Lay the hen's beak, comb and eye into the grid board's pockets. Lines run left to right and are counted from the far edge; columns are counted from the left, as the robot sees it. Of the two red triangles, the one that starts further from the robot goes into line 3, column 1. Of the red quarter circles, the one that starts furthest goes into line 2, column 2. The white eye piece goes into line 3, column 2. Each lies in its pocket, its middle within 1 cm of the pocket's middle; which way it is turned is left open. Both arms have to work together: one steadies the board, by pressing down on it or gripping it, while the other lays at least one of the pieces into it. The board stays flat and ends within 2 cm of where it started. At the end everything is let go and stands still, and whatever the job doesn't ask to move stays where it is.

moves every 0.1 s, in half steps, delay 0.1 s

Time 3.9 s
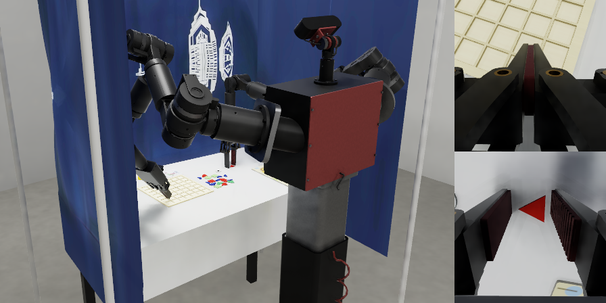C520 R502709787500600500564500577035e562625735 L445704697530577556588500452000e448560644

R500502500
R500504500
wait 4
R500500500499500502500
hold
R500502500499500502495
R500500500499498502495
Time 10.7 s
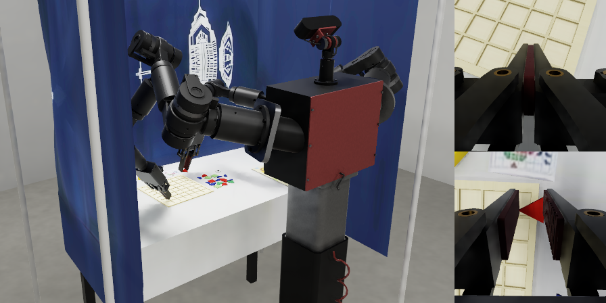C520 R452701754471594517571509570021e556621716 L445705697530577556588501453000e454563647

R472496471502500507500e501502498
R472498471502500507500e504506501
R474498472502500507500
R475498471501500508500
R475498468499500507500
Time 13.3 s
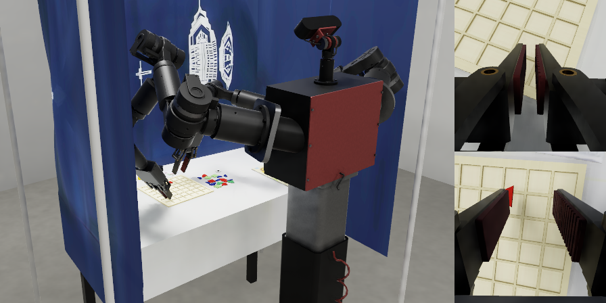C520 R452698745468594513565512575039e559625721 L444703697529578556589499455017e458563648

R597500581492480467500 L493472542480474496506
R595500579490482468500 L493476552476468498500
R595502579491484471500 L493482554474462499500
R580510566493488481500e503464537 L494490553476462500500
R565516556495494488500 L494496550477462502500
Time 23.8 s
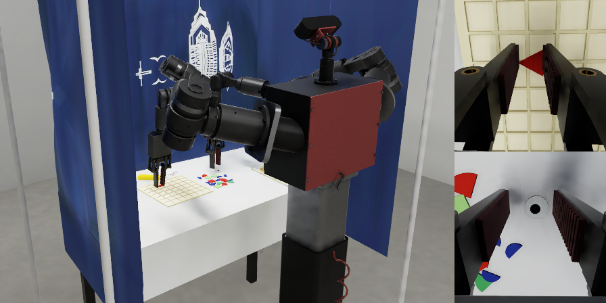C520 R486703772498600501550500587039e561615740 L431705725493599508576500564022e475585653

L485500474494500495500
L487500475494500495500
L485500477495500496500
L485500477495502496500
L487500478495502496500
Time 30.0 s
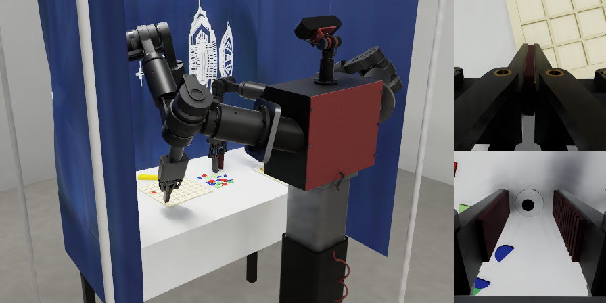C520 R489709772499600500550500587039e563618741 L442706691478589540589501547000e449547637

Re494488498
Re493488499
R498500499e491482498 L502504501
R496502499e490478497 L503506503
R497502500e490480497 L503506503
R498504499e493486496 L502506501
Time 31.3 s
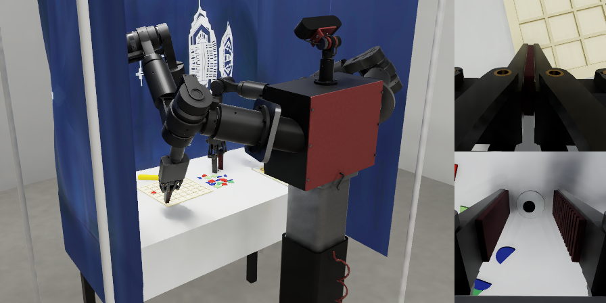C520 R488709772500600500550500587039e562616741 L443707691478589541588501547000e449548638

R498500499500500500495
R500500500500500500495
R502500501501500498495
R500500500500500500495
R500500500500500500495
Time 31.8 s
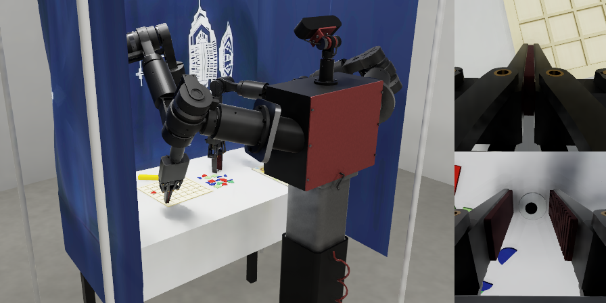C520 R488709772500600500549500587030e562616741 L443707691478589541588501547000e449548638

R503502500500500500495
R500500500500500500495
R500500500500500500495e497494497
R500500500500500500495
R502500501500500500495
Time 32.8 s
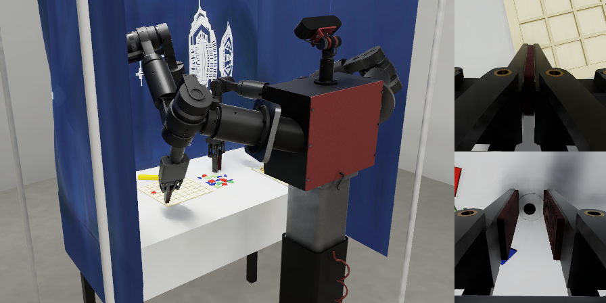C520 R488709772500600500550500587022e562615740 L443707691478589541588501547000e449548638

hold
hold
R500502500501500498514
R500502500501500498506
R500498503e501506498
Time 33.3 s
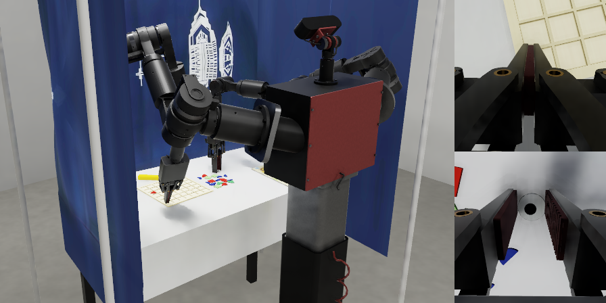C520 R487709772500600500550500587027e561614740 L443707691478589541588501547000e449548638

R500500503503500500500e501508498
Re504508501
hold
hold
hold
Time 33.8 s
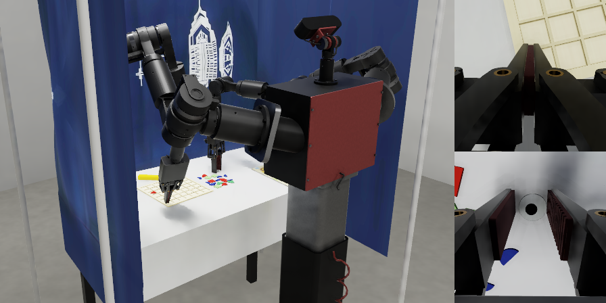C520 R487709772500600501549499587028e561615740 L443707691478589541588501547000e449548638

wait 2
R502500501
hold
R502500501499500502495
R502500501499500502495
R500500503500500500495
R502500501501500498495e496492499
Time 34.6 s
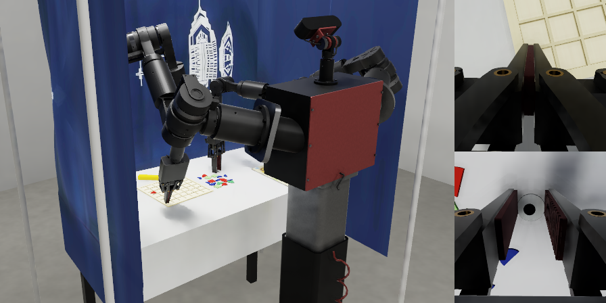C520 R487709772500600501550500587024e562616740 L443707691478589541588501547000e449548638

R500498500500500500495
R502500501500500500495
R502500501500500500495
R500500503500500500495
R502500501500500500508
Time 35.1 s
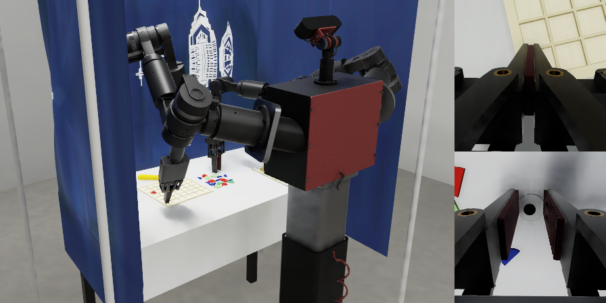C520 R487709772500600501550499587022e561615740 L443707691478589541588501547000e449548638

hold
hold
hold
hold
R502494501
R502488501
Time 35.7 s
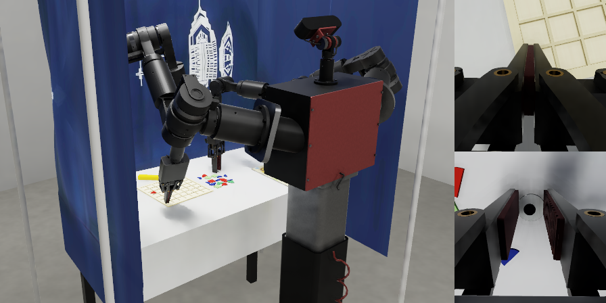C520 R488708772500600501550499587022e562615740 L443707691478589541588501547000e449548638

R499482502
R497480500
R497488497
R496494499
R491496495500498503500
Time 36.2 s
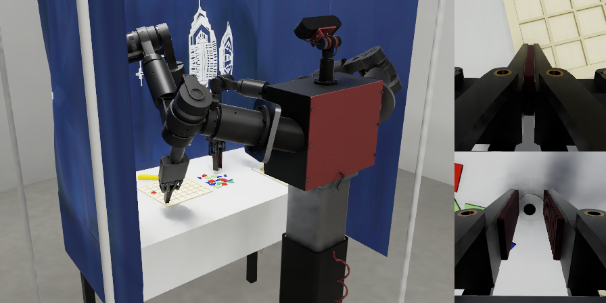C520 R488706772501600501550499587022e562615740 L443707691478589541588501547000e449548638

R485496493500496503500
R476496488500494506500
R473498482500494506500
R469498478502494507500
R467496477502494507500
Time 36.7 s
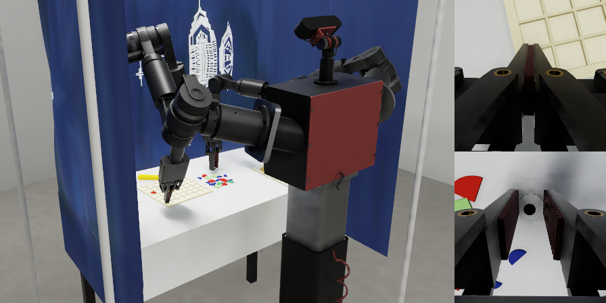C520 R484705770497600502547499588022e561615739 L443707691478589541588501547000e449548638

R466496479502492507500
R466496479502494507500
R464496477502494507500
R466496476502492507500
R467496474501492508500e496510480
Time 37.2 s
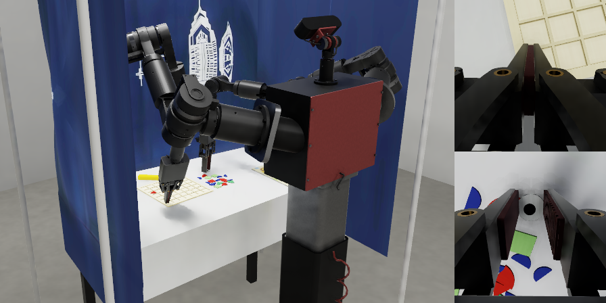C520 R475705765491600504541500591022e559615735 L443707691478589541588501547000e449548638

R467496474501494508500
R465498473502494507500
R465496473502494507500
R467496471502494507500
R468496473501492508500
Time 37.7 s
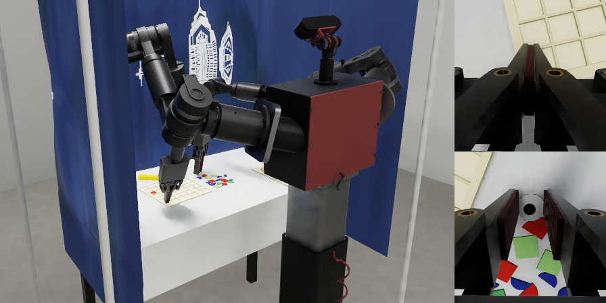C520 R466705758484599506535500594022e558616730 L443707691478589541588501547000e449548638

R467496471501492508500
R465496473502494507500
R468498470502494507500
R468496470501494508500e499510486
R469496471501494508500
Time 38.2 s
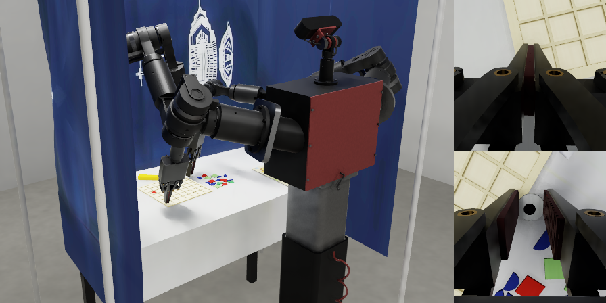C520 R458704752478597506530501595022e557616727 L443707691478589541588501547000e449548638

R468496470502494507500
R468498470502492507500
R469496468501492508500
R469496468501494508500
R469498468501494508500
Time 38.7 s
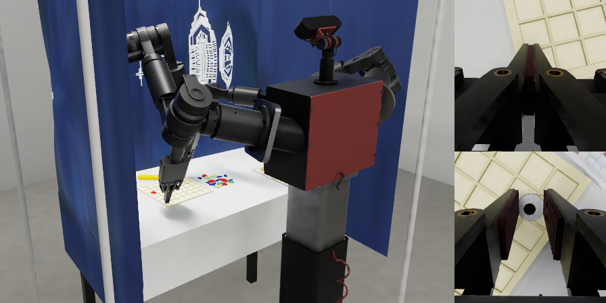C520 R450704744471595507524501597022e556617723 L443707691478589541588501547000e449548638

R469496465501494508500
R471496467501494508500
R471496467502494507500
R471496467502494507500
R470496464501494508500
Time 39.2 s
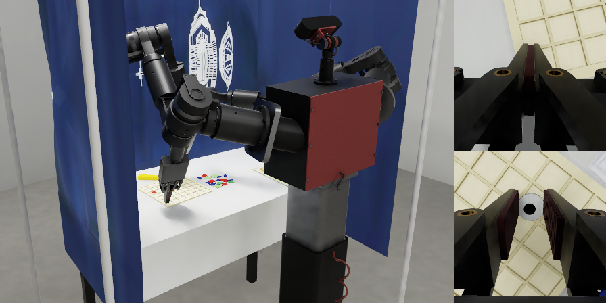C520 R443704736464593506519501598022e555618719 L443707691478589541588501547000e449548638

R470496464501494508500
R472496465501494508500
R473498464501494508500e498496496
R473496464501492508500e498494496
R473496467502492507500
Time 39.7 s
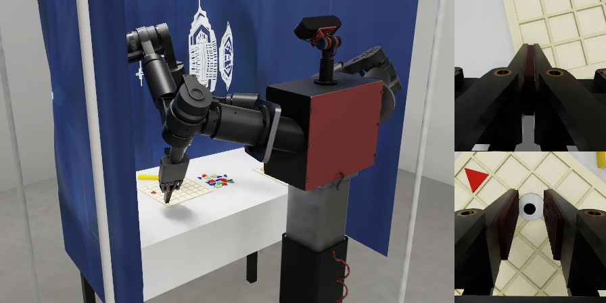C520 R435704726457590505513500599022e555618716 L443707691478589541588501547000e449548638

R473496467499496507500
R477496465499494507500
R482496472500496506500
R486496480499498504500
R492496488
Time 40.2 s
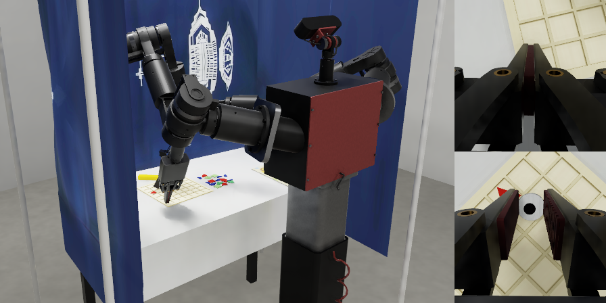C520 R430704719452588504508500600022e554617713 L443707691478589541588501547000e449548638

R495496493
R497496497
R497496497
R497496497
R498496499
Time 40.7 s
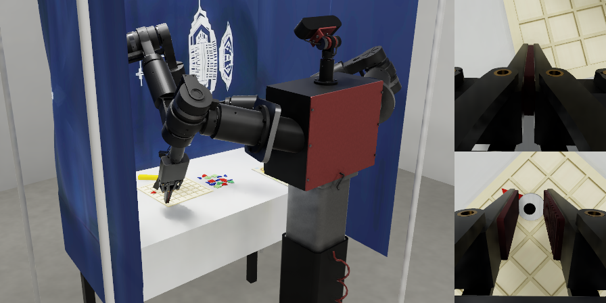C520 R430704719452588504508500600022e554617713 L443707691478589541588501547000e449548638

hold
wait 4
R500502500
R503504500
R504504498
R504506498
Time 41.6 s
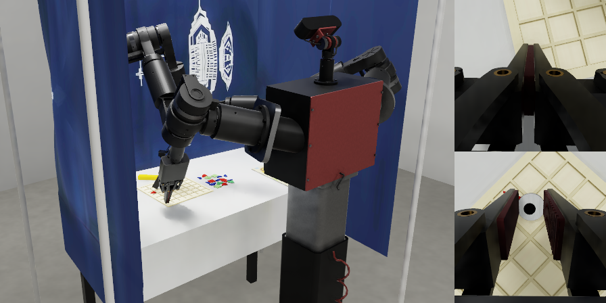C520 R429703719451587503508501600022e554618713 L443707691478589541588501547000e449548638

R504506498
R506506500
R506506500e507506516
R504506498e506504518
R503504503
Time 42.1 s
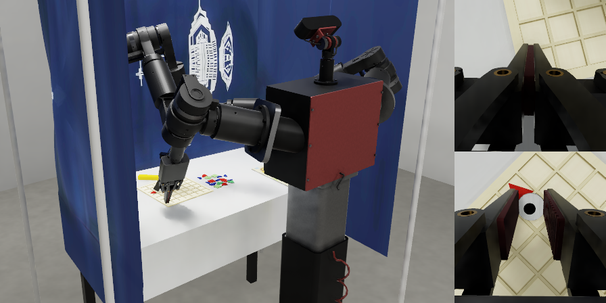C520 R431705717451587503508501600022e556620714 L443707691478589541588501547000e449548638

R503502503
hold
hold
hold
hold
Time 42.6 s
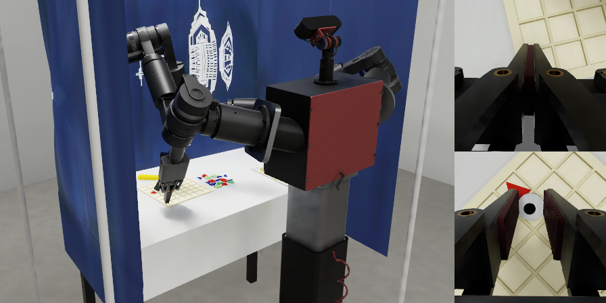C520 R431705718451587503508501600022e556621715 L443707691478589541588501547000e449548638

hold
R502502501
R500502503
R502502504
R502500504
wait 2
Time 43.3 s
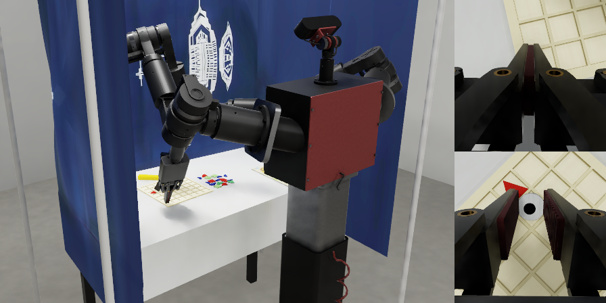C520 R431705718451587503508501600022e556621715 L443707691478589541588501547000e449548638

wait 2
R499502502
hold
R500502500
R498504499
R498502499502500501514
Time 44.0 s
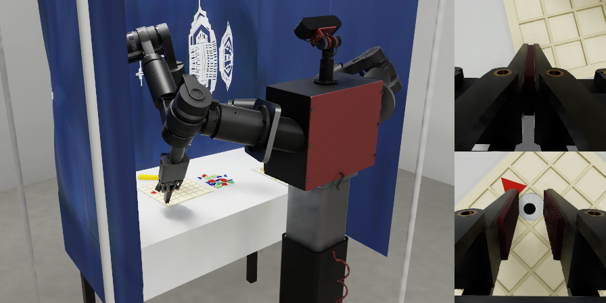C520 R431706719451587503508501600022e556621715 L443707691478589541588501547000e449548638

R500500500500500500512
R500500500500498500508e499494507
hold
hold
hold
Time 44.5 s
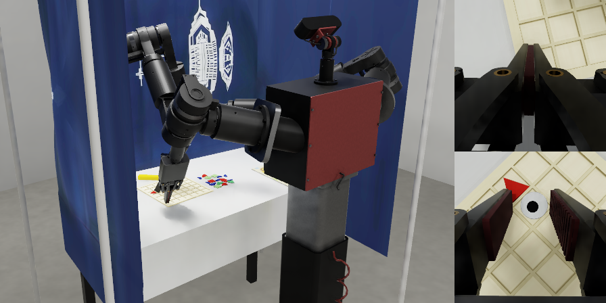C520 R431706718451587503507501600033e557621716 L443707691478589541588501547000e449548638

hold
hold
R511486509500502500500
R518470518498504499500
R537466537491520492500
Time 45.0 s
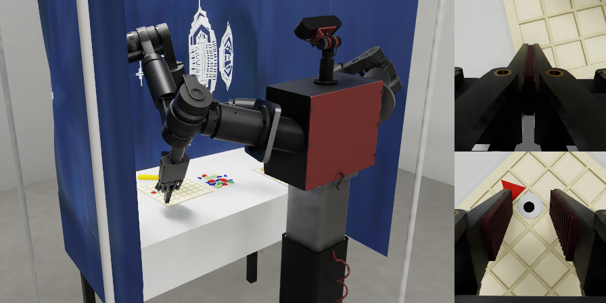C520 R432704719451587503508501600033e557622718 L443707691478589541588501547000e449548638

R555472553483538486500
R559482561483546483500
R561492561484552481500
R558496558486554480500
R558498555487554481500
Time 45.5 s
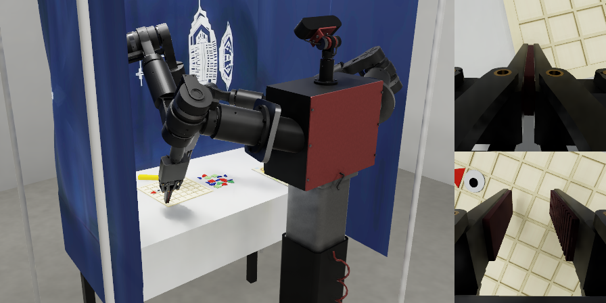C520 R447700733467594507548511587033e558621723 L443707691478589541588501547000e449548638

R557496554489554482500
R557496554492556482500
R561498558494556482500
R563498559496556483500
R564508560497548485500
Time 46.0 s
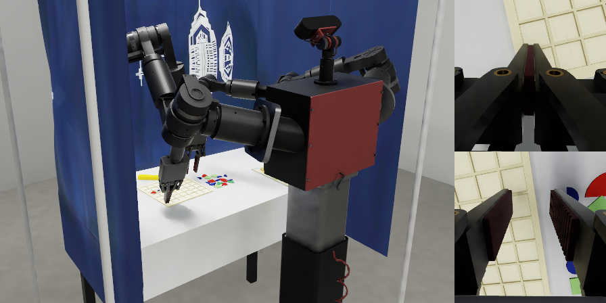C520 R463700748488599511588506548033e554610725 L443707691478589541588501547000e449548638

R561514558499538489500
R544516543500520494500e519542527
R529518530
R517514514
R506506505
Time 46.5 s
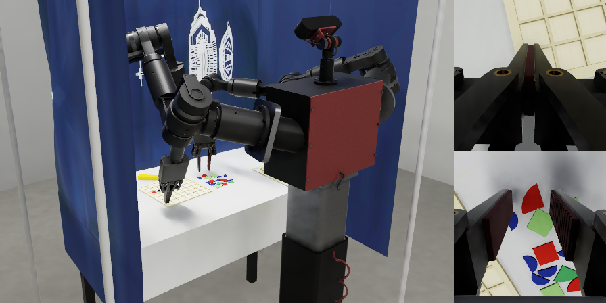C520 R475703759497599512596500526033e555610730 L443707691478589541588501547000e449548638

hold
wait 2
R498510499502500501505
R498518499502500501505
R501522498501500498505
R498520499
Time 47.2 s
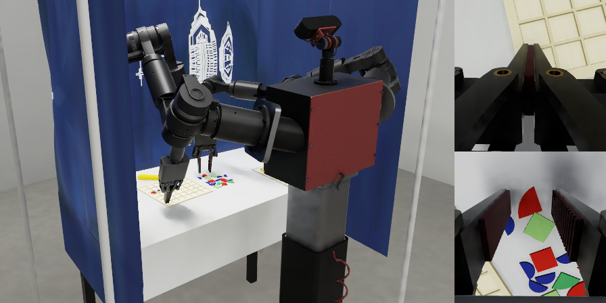C520 R475705760497599513596500526037e556612730 L443707691478589541588501547000e449548638

R498516499
R498510499e503508500
R500504500e504512501
Re506510505
Re506510508
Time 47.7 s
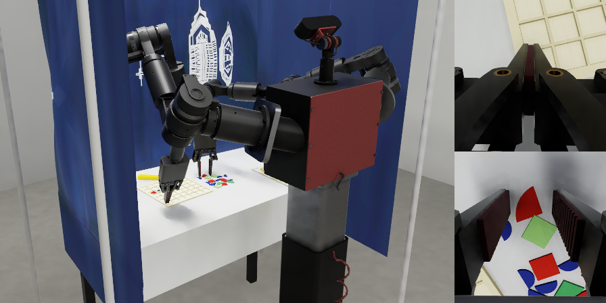C520 R475708760497599513597499526038e555611728 L443707691478589541588501547000e449548638

Re506510508
R498500499500500500495e504512501
R498500499500500500495e503508500
R501502493e507514504
R501502493e509518505
R500502497
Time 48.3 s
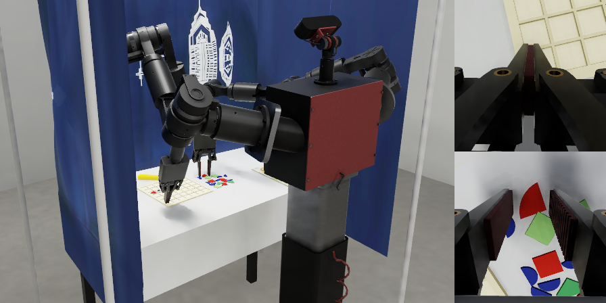C520 R474708759497599513596500526032e555611728 L443707691478589541588501547000e449548638

R501504498e505510504
Re505510504
Re505508504
Re505508504
Re503508503
R500502503e504510501
R502502504e503508503
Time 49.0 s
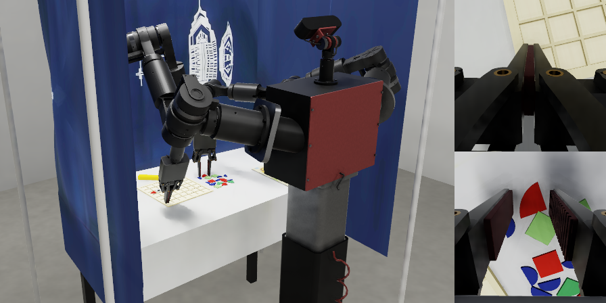C520 R474708759497599513596500526032e555612728 L443707691478589541588501547000e449548638

R502502501500500500495e506510505
R502500501500500500495
R502500501500500500495
R499502502500500500495
R499502502500500500495
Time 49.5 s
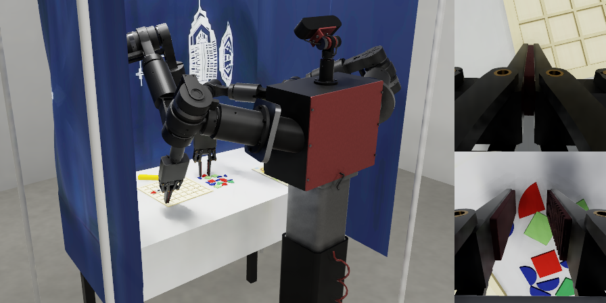C520 R475708759497599513596500527027e556613728 L443707691478589541588501547000e449548638

R499500502500500500495e504508501
R506504500500500500495e503512500
R503500500500500500495e505512504
R502504501500500500495
R500502500500500500495
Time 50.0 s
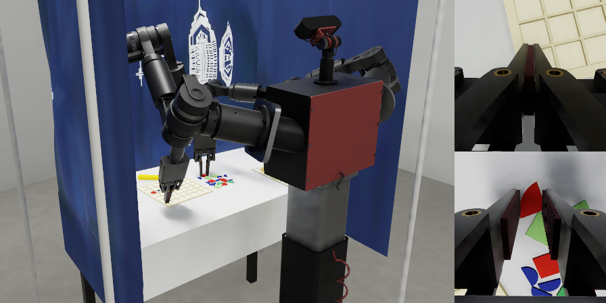C520 R474708759496599513596501526019e556613728 L443707691478589541588501547000e449548638

R502500501500500500495
R502500501500500500495
R502502501501500498508
hold
hold
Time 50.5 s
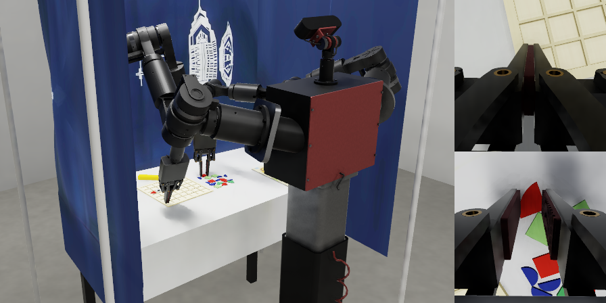C520 R474708759496599513596500526019e556613728 L443707691478589541588501547000e449548638

hold
hold
R500500500500500500514
hold
hold
R502500501500500500495
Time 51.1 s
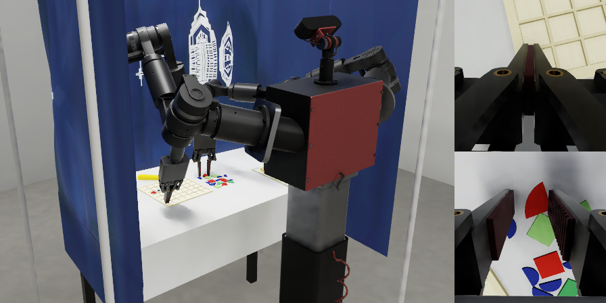C520 R474708759496599513596500526031e556613728 L443707691478589541588501547000e449548638

R502500501500500500495
R500500500500500500495
hold
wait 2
R500500500499500504500
hold
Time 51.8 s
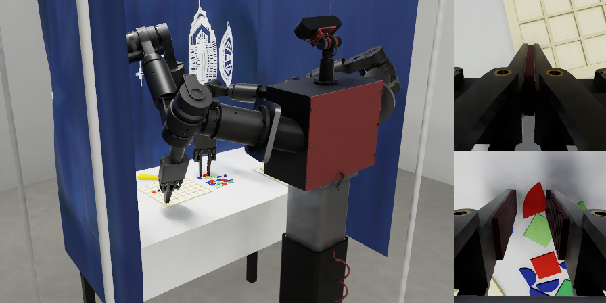C520 R475708759496599513596501526026e556613728 L443707691478589541588501547000e449548638

Re509520505
hold
R501500498499500502495
R500500497499500502495
R501500498499500502495
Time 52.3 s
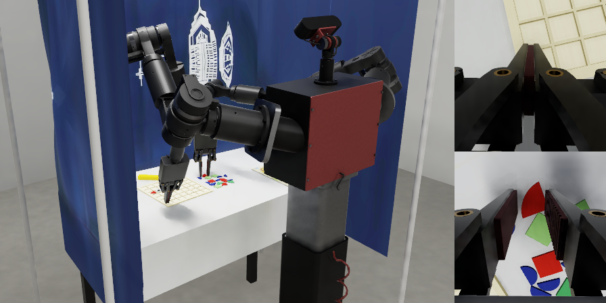C520 R475708759495599512596502527023e557617728 L443707691478589541588501547000e449548638

R500500500500500500495
R498500499500500500495
R497498500500500503495
R497500500500500503495
R501502498500500500495
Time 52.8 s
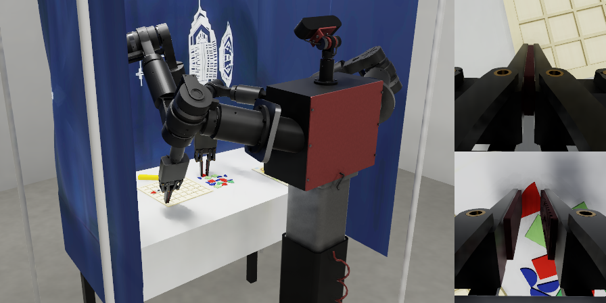C520 R474708759494599513596502527016e558617729 L443707691478589541588501547000e449548638

R501500498500500500495
R501500498500500500495
R501500498500500500508
hold
hold
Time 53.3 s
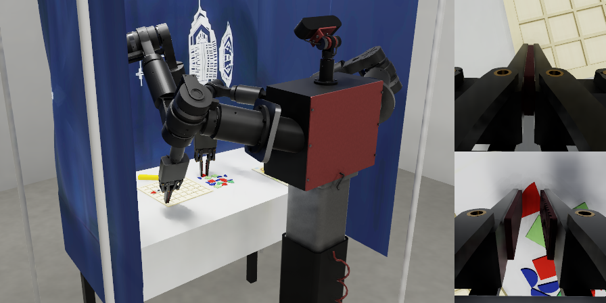C520 R474708759494599513596502527016e558617729 L443707691478589541588501547000e449548638

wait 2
R500500500500500497500
Re490476497
hold
R500494497
R501488498
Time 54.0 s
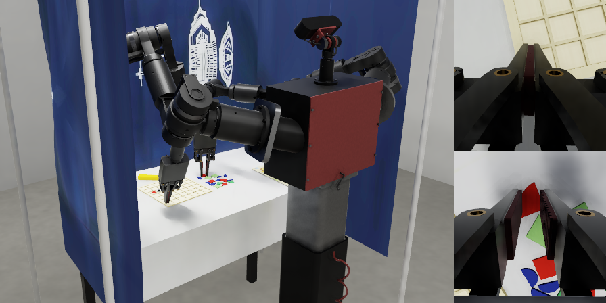C520 R474708759495599513596501526016e556614728 L443707691478589541588501547000e449548638

R498482499
R498480499
R498488499
R497494500
R494498498499494502500
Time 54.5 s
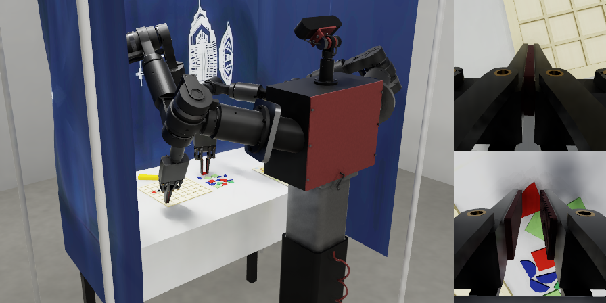C520 R475706758496599512596500527016e556614728 L443707691478589541588501547000e449548638

R491498495500490503500
R484498491500488503500
R479496487499484504500
R479496485498480506500e504508501
R476496485498478506500
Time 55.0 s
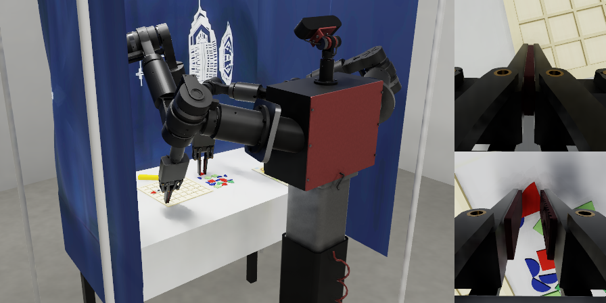C520 R470705756491599511592504540016e556614728 L443707691478589541588501547000e449548638

R475498486500478506500
R475498483500478506500
R475498483500478506500
R475498483499478507500
R473496482499478507500
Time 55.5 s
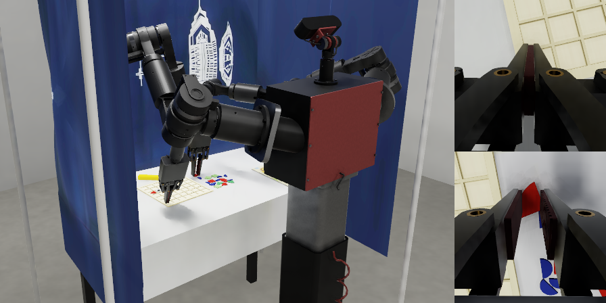C520 R465705753486599508582507557016e556615728 L443707691478589541588501547000e449548638

R476496482500478506500
R476496482500478506500
R475496483502480507500
R476496482502480507500
R474496481501478508500
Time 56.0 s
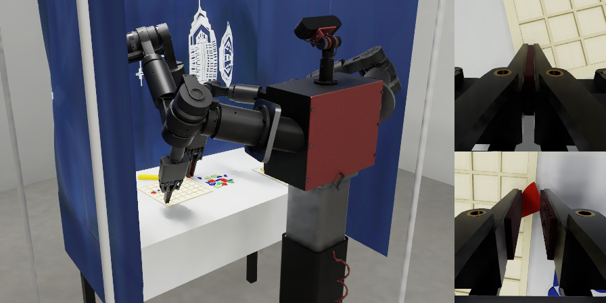C520 R458705749479598506568510573016e556615727 L443707691478589541588501547000e449548638

R476498482501478508500
R476498482502478507500
R476498482502480507500
R479498482502480507500
R479496482502480507500
